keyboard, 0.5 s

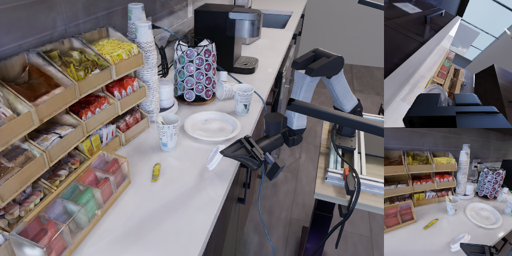R 96 589 861, -83 11 -55, 14 -90 -40, 2. Camera 681, 0 50 86, 100 0 0

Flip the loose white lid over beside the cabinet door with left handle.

> f2 x2
